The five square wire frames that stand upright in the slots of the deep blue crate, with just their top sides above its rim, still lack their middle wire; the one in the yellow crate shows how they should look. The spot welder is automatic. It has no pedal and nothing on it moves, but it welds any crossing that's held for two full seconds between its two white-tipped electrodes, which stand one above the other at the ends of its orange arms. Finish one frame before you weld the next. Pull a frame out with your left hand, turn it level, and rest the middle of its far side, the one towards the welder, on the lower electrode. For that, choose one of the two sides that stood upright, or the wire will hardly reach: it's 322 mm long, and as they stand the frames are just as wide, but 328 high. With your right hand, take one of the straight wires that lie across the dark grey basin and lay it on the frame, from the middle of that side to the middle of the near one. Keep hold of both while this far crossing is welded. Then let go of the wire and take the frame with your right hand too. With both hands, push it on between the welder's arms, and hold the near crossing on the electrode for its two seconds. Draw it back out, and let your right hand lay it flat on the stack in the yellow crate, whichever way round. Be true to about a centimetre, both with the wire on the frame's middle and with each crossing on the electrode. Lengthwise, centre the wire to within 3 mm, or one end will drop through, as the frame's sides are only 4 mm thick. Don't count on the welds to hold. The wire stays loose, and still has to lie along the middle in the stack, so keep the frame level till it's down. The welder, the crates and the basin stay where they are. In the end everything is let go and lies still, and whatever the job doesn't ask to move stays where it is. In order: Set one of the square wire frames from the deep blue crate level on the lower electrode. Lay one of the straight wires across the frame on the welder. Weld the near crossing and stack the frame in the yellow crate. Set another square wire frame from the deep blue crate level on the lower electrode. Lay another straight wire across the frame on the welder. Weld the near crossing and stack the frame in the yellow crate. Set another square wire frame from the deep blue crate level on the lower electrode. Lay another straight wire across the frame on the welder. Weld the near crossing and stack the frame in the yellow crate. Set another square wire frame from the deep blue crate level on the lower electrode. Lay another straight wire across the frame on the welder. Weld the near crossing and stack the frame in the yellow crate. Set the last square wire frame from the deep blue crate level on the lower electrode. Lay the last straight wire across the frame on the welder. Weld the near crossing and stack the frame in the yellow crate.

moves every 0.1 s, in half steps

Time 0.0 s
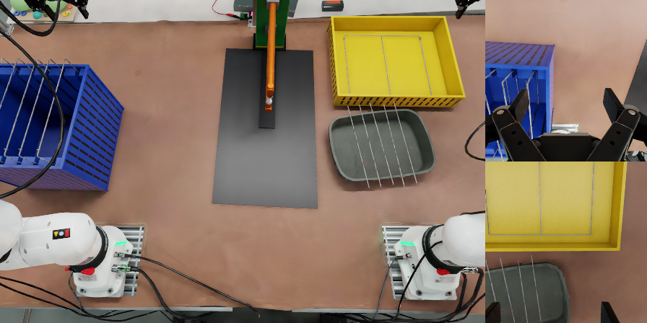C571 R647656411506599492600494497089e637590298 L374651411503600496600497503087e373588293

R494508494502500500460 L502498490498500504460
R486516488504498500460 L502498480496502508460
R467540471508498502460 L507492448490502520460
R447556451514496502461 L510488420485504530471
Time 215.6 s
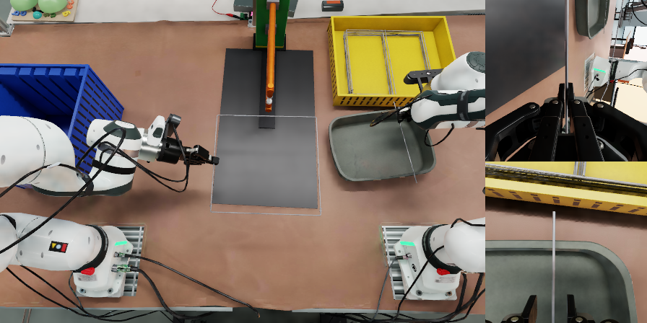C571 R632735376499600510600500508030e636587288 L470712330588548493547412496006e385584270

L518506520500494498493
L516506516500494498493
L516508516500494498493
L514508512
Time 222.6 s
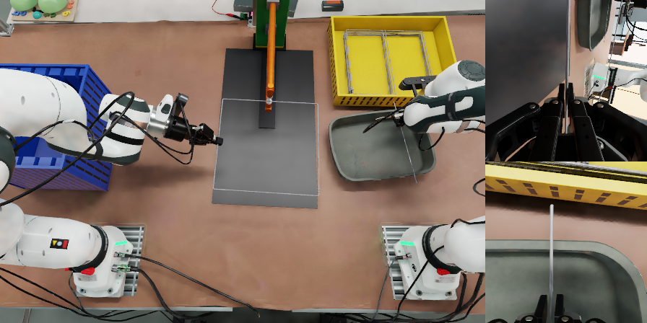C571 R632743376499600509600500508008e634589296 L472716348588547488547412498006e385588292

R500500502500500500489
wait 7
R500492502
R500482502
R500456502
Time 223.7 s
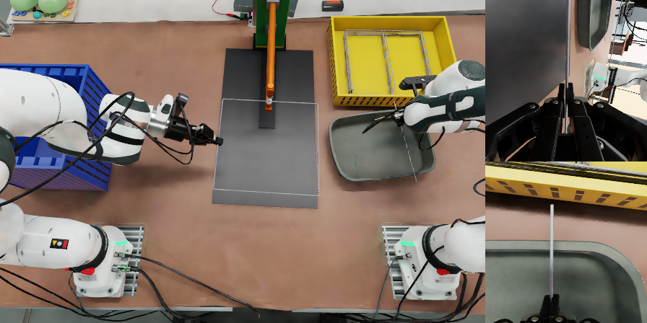C571 R632742376499600509600501508004e634589294 L472716348588547488547412498006e385588292

R500430500
R494398500
R488376498
R462376491500504496497
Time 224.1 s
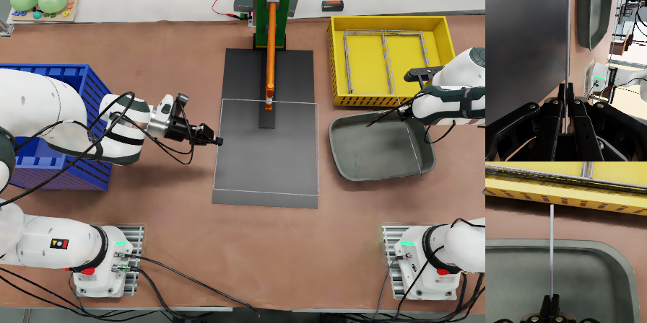C571 R630729376497600509600502509004e636586283 L472716348588547488547412498006e385588292

R438386483500508496497
R395412474500510496497
R361432469498510494497
R339448464496510494497
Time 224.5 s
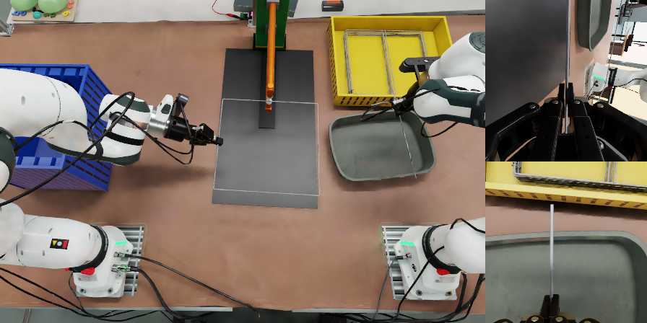C571 R618715372497600508600503505004e637584270 L472716348588547488547412498006e385588292

R329452462496510494497
R327452466496512494497
R327450470496512496497
R323454472496512498497
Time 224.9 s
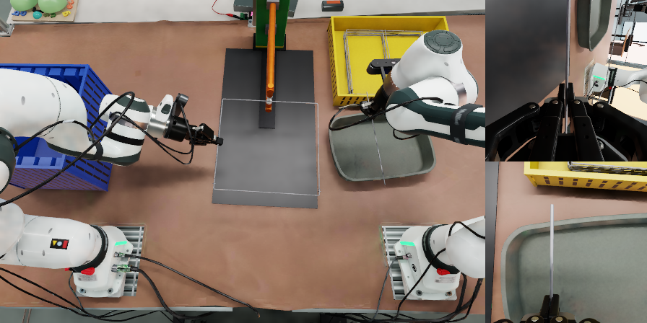C571 R589707364500600506600500502004e634584266 L472716348588547488547412498006e385588292

R321458474496512500497
R316470476496512500497
R312482478496512500497
R308496482496510500497
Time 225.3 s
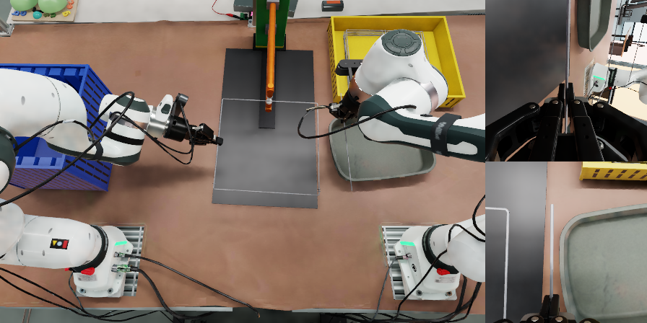C571 R563700358500600507600500498004e631584267 L472716348588547488547412498006e385588292

R306506486496508500497
R306516490496506498497
R308520494498506498497
R318524500500504496497
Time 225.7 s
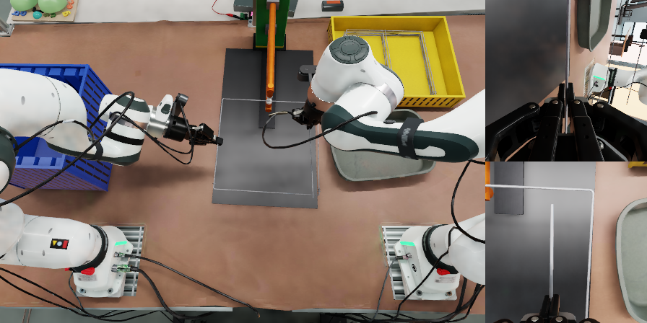C571 R537699353498600506600502497004e623586276 L472716348588547488547412498006e385588292

R324526502502504496497
R352538511502504496497
R374550519502506496497
R409570532502506496497
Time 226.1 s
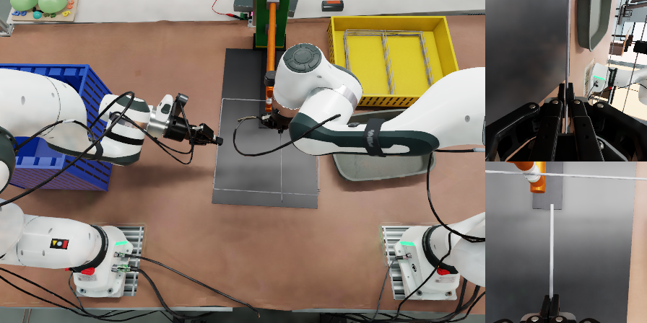C571 R517701351498600507600502497004e614590287 L472716348588547489547412498006e385588292

R437586541502506496497
R459580541502504496497
R471570539504504498497
R477548532506504498497
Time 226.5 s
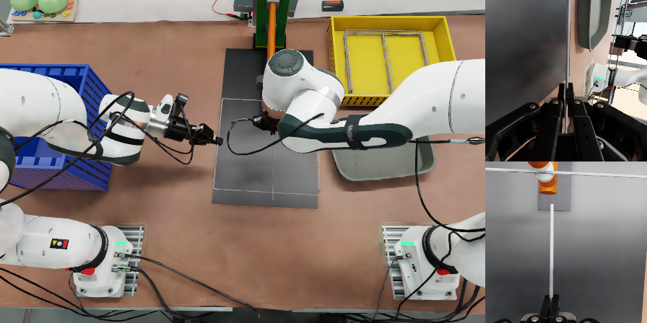C571 R513710354499600505600501497004e609594295 L472716348588547489547412498006e385588292

R479530526506504498497
R480520520506504498497
R482516518506504498497
R482518518506504498497
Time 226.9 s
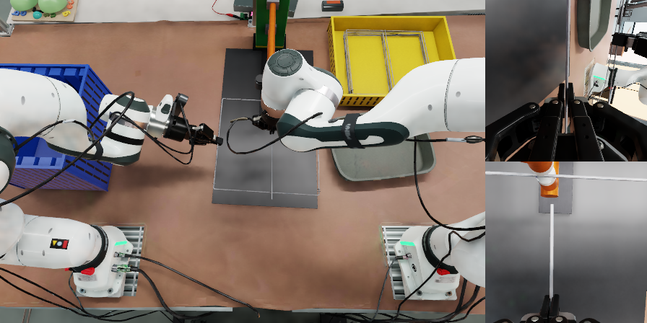C571 R513711355499600505600501497004e608595296 L472716348588547488547412498006e385588292

R484520516506504498497
R484520512504504498497
R486518510
R492512508
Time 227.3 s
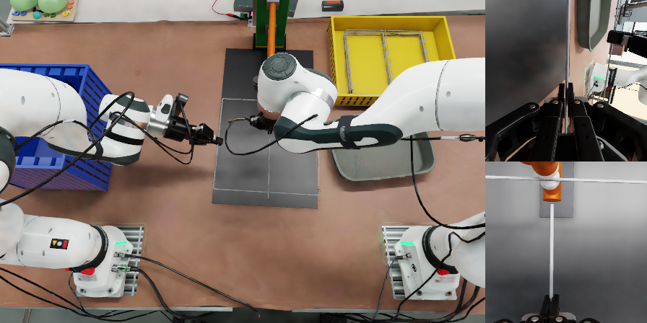C571 R511713356501600507600500495004e606596297 L472716348588547488547412498006e385588292

R496504506
R500498502
R502494500
R504494498
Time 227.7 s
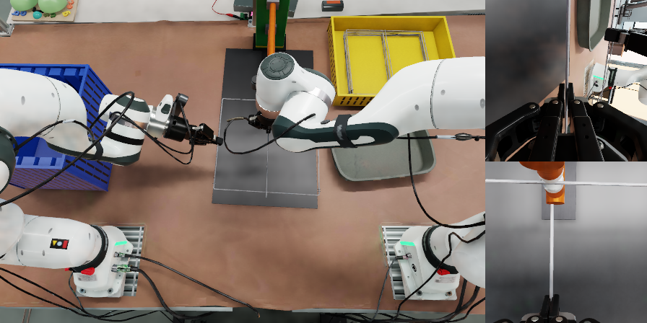C571 R510714357500600507600500495004e605597298 L472716348588547488547412498006e385588292

R504494496
R506496496
R506496496
R506496496
R506496496
R506496496
R506496496
R506498496
R506500494
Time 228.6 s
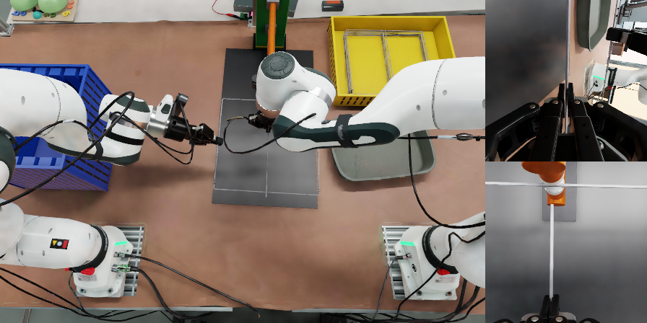C571 R510713357500600508600500495004e605596298 L472716348588546488547412498006e385588292

R506502494
R504502496
hold
hold
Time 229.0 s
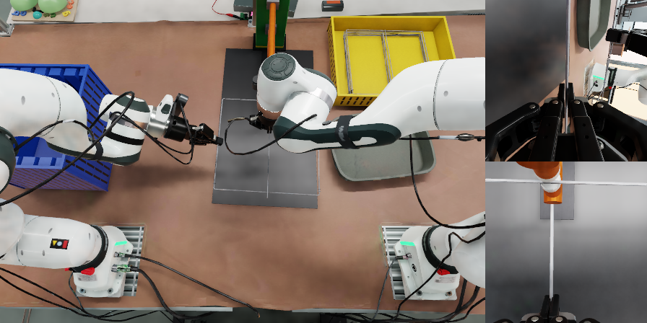C571 R511713357501600508600500495004e606596297 L472716348588546488547412498006e385588292

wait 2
R500500506
R500502512
R499504526502500502497
R499506538
R499510540504502504497
R497514538
R493514530
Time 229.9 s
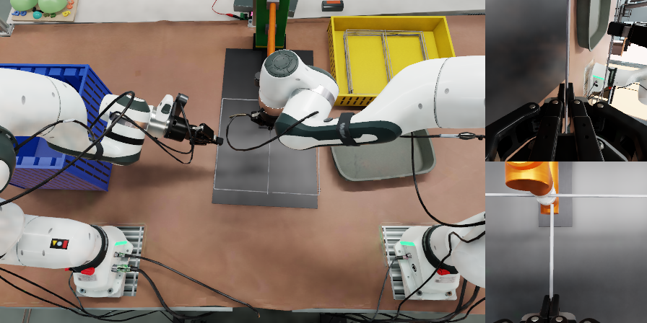C571 R512713360500600509600501493004e606596298 L472716348588546488546411498006e385588292

R492516522
R492516516
R492516516
R492516516
R492516516
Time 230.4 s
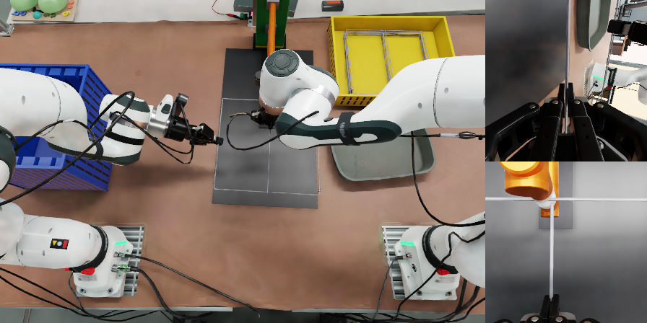C571 R512714361499600509600501493004e606596298 L472716348588546488546411498006e385588292

R492514514
R492510512
R494502508
R494496506
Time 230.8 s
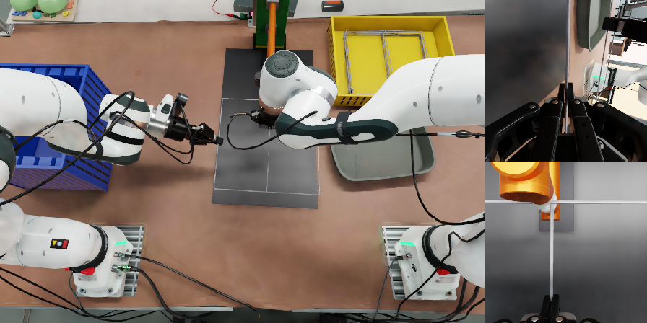C571 R511716362499600509600502493004e605597300 L472716348588546488546411498006e385588292

R494494504
R496496502
hold
hold
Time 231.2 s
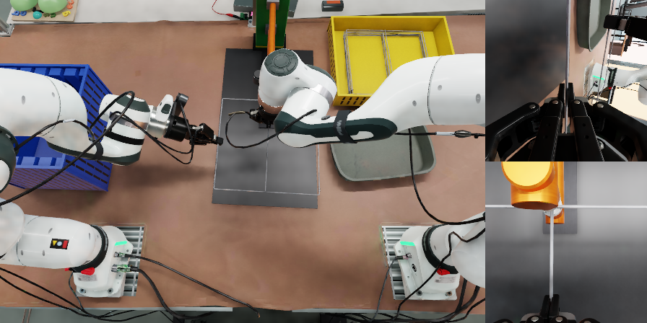C571 R510715363498600510600502493004e605598300 L472716348588546488546411498006e385588292

R502500496
R504500496
R502500496
hold
hold
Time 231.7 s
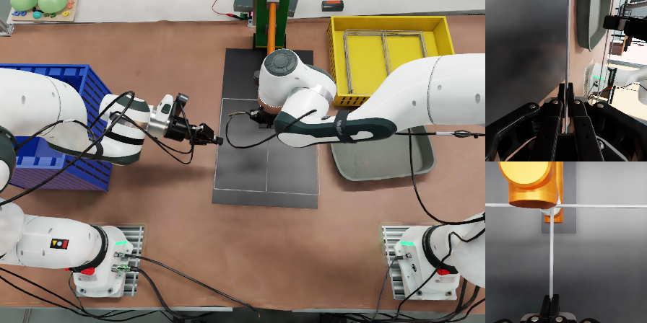C571 R511715363499600509600502494004e605598300 L472716348588546488546411498006e385588292

hold
hold
R500502498
R500508498
R500508498
R500508498
R500506500
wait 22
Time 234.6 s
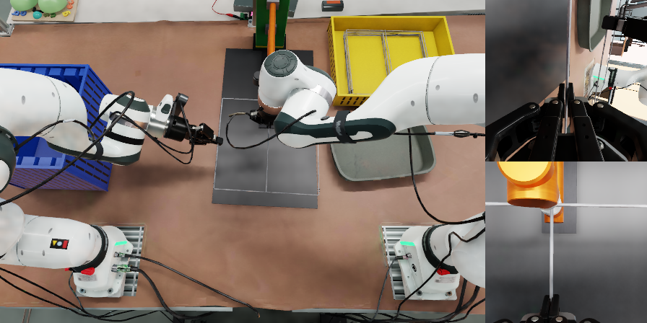C571 R511716363499600509600502494004e605598300 L472716348588547489547412498006e385588292

hold
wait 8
R502500498500500500532
R502500498500500500532
R502500498500500500531
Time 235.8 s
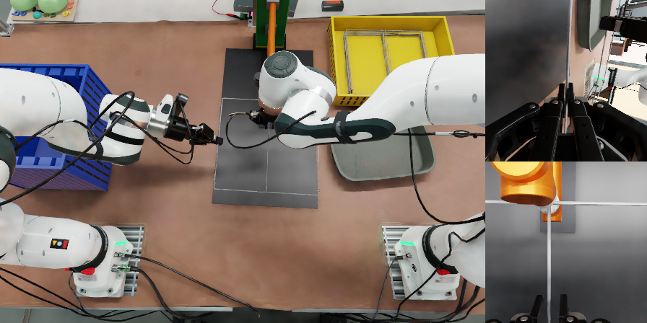C571 R511717362499600509600501494025e605598300 L472716348588547489547412498006e385588292

R498494500500500500517
R496490502
R494488502
R494488502
R496488502
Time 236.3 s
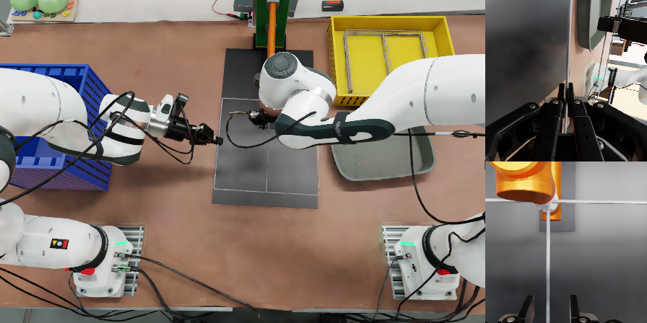C571 R511718362499600509600501494035e605598300 L472716348588547489547412498006e385588292

R496490502
R500492502
R502494500
R504496498
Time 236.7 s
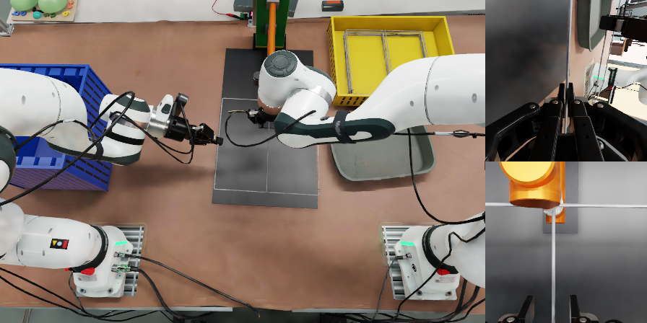C571 R510716363498600510600502494035e605598300 L472716348588547488547412498006e385588292

R504498496
R504498496
R502490496
R502482494
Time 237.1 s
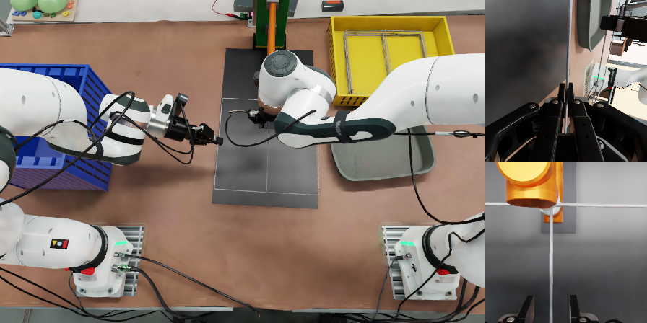C571 R511716363499600510600501494035e605598300 L472716348588547488547412498006e385588292

R502460488
R502440482
R519438472
R535444463496500502500
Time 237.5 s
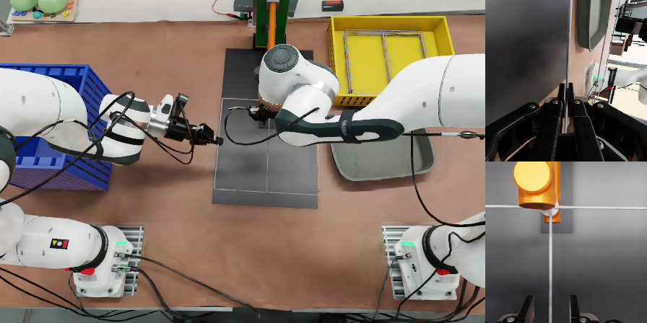C571 R512708361500599511600501494035e607595296 L472716348588547488547412498006e385588292

R569468451492498502500
R603490442490498502500
R635506437488496502500
R653512433488498502500
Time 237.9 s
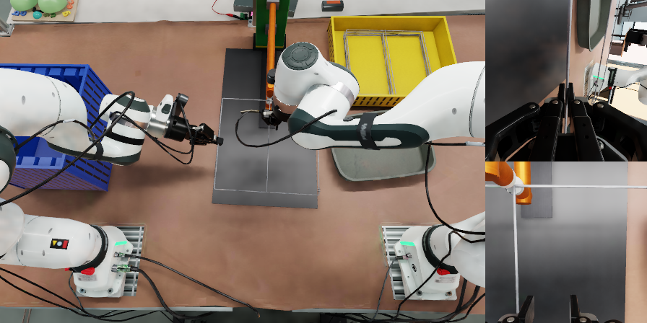C571 R521705355501600506600499493035e613591290 L472716348588546488547412498006e385588292

R655512435490498504500
R649512437492498504500
R625524449496498504500
R601536460498498506500
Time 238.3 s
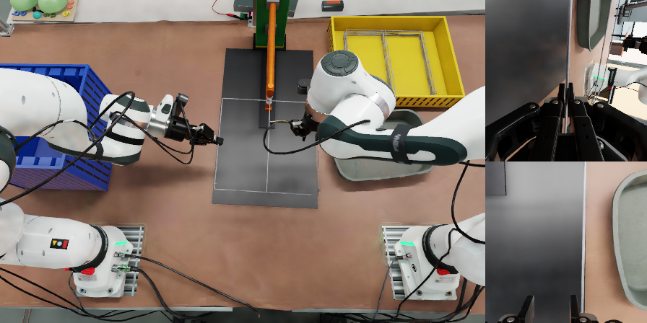C571 R542707347503600500600497493035e622586277 L472716348588546488547412498006e385588292

R565554473500498506500
R540566485500498506500
R520560494500498506500
R510552502498498506500
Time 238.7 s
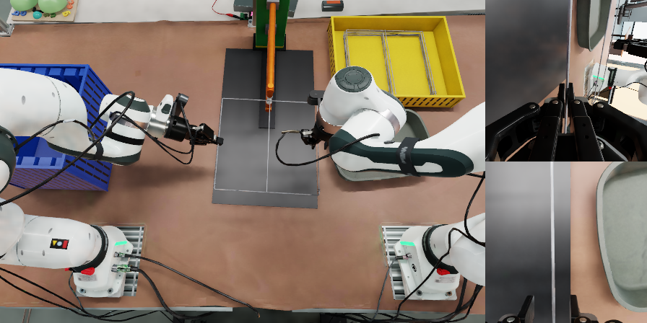C571 R550714342503600501600497493035e625585274 L472716348588546488547412498006e385588292

R504536508498498506500
R500526510498498506500
R498518510500498506500
R500514510500498506500
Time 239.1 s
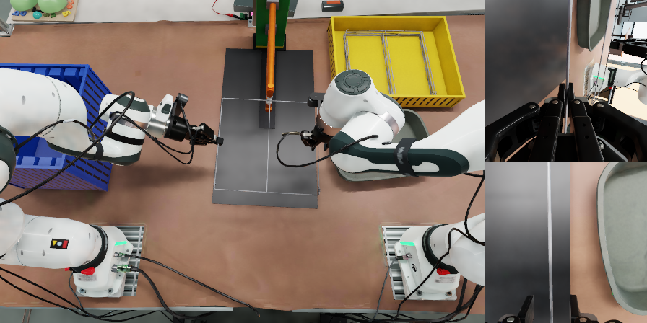C571 R550716342502600500600498493035e624585275 L472716348588546488547412498006e385588292

R500514508500498506500
R500514508
R502514506
R500510502
